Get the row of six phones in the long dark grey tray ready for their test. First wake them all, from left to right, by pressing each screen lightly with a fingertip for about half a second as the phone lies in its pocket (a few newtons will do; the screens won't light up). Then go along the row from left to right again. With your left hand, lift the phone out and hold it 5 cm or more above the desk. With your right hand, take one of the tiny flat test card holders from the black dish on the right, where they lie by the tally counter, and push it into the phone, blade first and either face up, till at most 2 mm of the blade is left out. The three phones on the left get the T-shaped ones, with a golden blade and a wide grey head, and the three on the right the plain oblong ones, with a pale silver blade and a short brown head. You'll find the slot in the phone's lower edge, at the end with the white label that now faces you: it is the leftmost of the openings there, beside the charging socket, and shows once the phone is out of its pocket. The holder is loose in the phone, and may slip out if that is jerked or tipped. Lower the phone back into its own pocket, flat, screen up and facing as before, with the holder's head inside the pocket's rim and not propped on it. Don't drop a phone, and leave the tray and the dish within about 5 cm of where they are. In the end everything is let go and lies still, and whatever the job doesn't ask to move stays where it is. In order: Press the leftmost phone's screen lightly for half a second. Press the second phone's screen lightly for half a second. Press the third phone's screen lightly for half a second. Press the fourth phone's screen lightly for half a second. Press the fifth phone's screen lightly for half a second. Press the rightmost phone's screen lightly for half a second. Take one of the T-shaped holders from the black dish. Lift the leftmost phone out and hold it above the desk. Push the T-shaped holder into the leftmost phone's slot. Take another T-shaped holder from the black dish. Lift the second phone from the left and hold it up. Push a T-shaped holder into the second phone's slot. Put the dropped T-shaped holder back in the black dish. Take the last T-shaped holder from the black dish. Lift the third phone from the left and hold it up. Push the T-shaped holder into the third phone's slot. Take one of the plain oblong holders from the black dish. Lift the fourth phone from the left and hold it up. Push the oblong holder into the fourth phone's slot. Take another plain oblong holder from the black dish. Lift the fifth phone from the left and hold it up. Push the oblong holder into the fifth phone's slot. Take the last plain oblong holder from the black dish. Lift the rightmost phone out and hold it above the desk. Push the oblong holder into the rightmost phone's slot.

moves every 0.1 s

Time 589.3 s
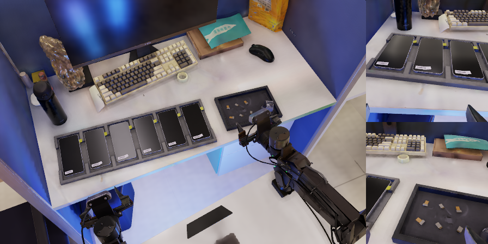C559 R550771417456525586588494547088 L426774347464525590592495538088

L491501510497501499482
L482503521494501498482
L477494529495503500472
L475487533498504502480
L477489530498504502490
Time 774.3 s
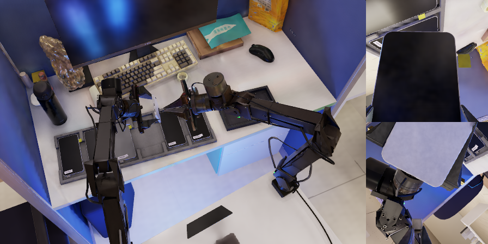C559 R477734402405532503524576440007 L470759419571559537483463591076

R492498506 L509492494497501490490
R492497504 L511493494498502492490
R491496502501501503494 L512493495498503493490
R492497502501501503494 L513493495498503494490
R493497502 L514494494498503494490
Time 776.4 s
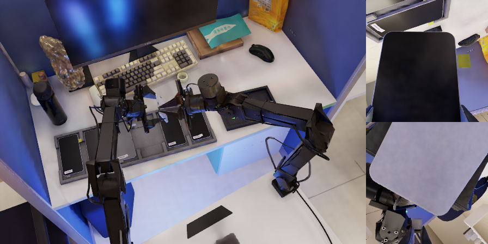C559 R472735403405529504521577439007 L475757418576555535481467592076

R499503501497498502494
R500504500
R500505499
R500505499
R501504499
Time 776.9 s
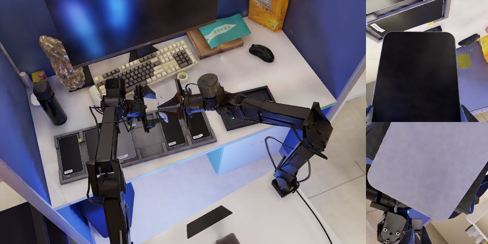C559 R472736404404528503520576438007 L475757418576555535481466592076

R501503499
R501503499
R501503499
R501503499
hold
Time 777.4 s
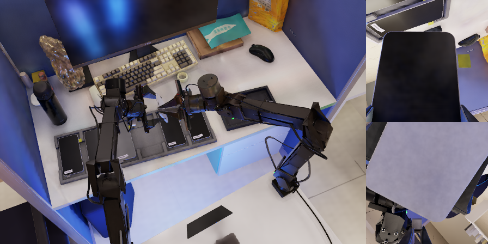C559 R472737403404528502521576438007 L475757418576555535481467592076

hold
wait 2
R500502501
R501504501
R500503501
R500503501
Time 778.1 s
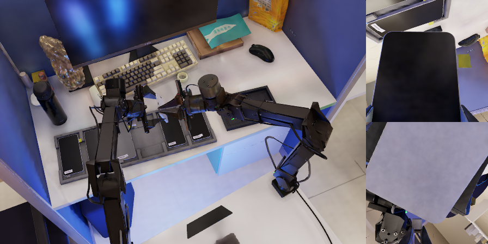C559 R472737404404527502521576438007 L475757418576555535481467592076

R499503501
R499503500
R498503500
R498504500
R498504501
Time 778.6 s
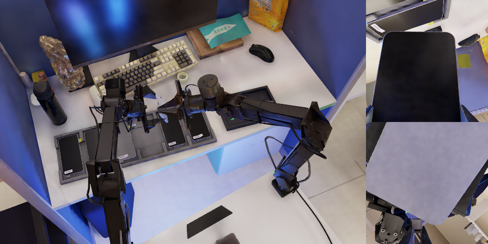C559 R472737404404527501521576438007 L475757418576555535481467592076

R498504501
R498504501
R498504500
R499503499
R499503498
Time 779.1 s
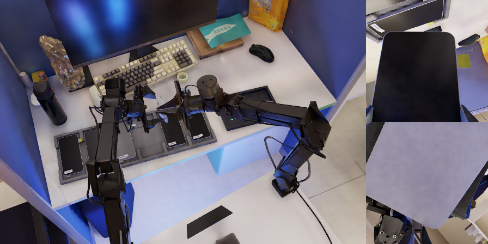C559 R471738404404527502520576438007 L475757418576555535481467592076

R501504497498497501494
R502504496496495503494
R503503495492493504494
R503502496489494504494
R502502496484496502494
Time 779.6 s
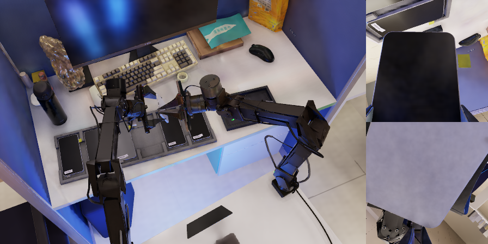C559 R472738403402521494519571433007 L475757418576555535482466592076

R501501497481497501494 L498500501
R501501498479499499494 L498500501
R501501498478499498494
R500502500478500497494
R500502500478501497494
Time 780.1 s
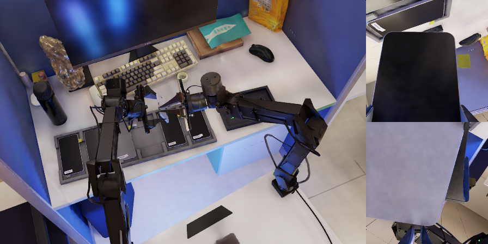C559 R472738404402518489519547414007 L475757418576555535482466592076

R500503501483501497494
R499503502487500497494
R499503502493500498494
R500503503496500498494
R500503502
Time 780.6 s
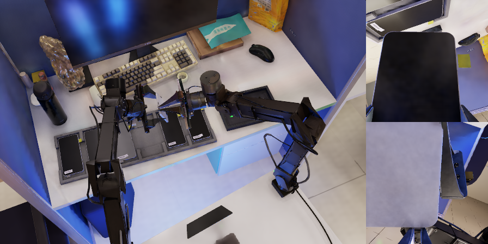C559 R472738405403518486519535408007 L475757418576554535481466592076

R500503502
R500503502
R500503502
R500503502
R500503502
R500503502
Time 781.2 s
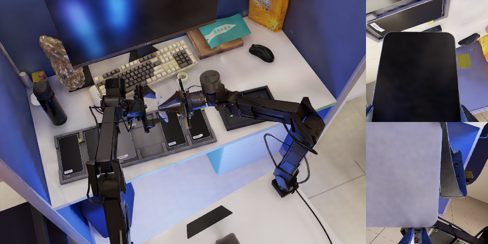C559 R472738405403518486520534408007 L475757418576555535481466592076

R500503502
R500502502
R500502501
R500502501
hold
R500501501
R500501501
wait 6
R500499501
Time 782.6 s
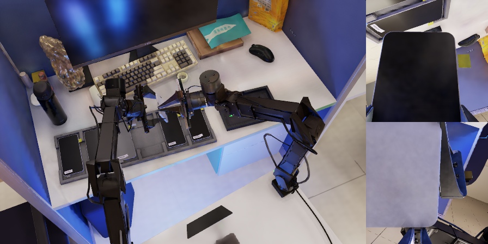C559 R472738405403518486520534408007 L475757418576555535481466592076

R500499501500501500534
R500499501500500500534
R500499501501500500525
R500498501501500501507 L503498498
R500498501 L503498498
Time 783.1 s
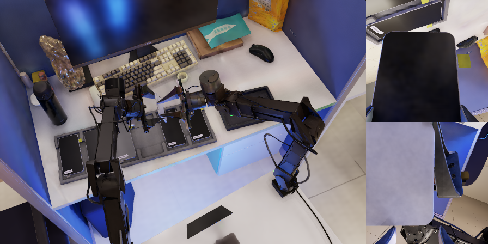C559 R472739405403519486520533408040 L474758419575555536480467592076

R500497501 L503499498
R500497501 L503498498
R500498501 L503498498
L502499499
R499496498
R499494496500499501500
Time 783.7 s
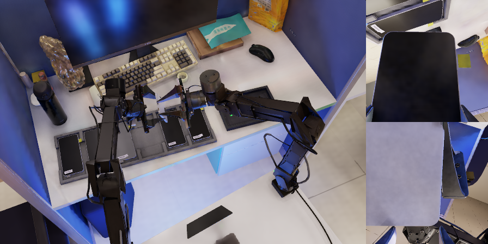C559 R472738406403519487519534408040 L474757418576555535481467592076

R499491494499498502500
R498488493499498503500
R498488492500497503500
R498488492500497503500 L498501501
R498489492501497503500 L497501501
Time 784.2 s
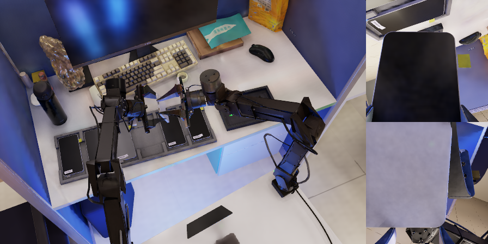C559 R472737406402518489517533407040 L475757418577554534481467593076

R499490491501496503500 L497502501
R499490491501496503500 L497502501
R499490491501496503500 L497502501
R499490491501496503500 L497501501
R500492493501496502500 L497502501
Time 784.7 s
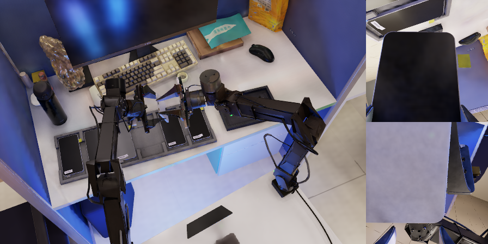C559 R471736405402517488517533407040 L475757418577554535481467592076

R500495495500497501500 L498502501
R500498497
hold
hold
hold
hold
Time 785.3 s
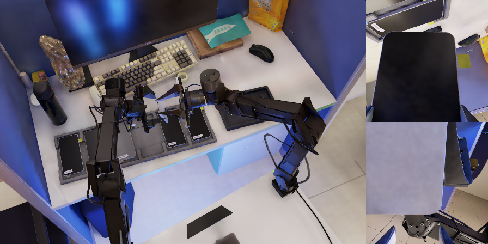C559 R471735404402516486519534408040 L475757418576555535481467592076

R500500500500500500460
R500500500500500500460
R500500500500500500475
R500500500500500500495
hold
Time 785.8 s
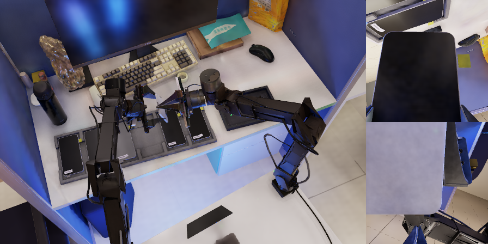C559 R471735404402516486519534408000 L475757418576555535481467592076

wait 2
R500503501
R501506502
R501507503
R500509503
R500510504
R500509504
